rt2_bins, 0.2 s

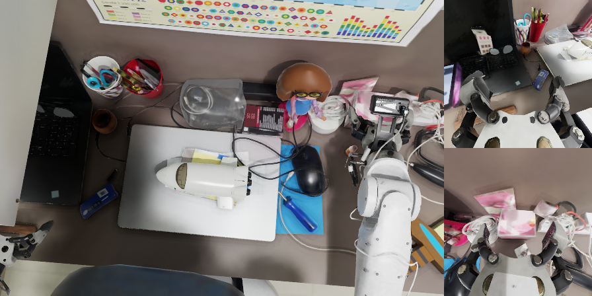R 548 -384 103, 90 -7 -43, -5 -100 7, 119. L 255 351 150, 94 -23 -26, -25 -97 -2, 120. Camera 203 -59 1029, 23 2 -97, 9 -100 0

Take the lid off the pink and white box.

0 130 129 122 128 128 128 1 128 128 128 128 128 128 0
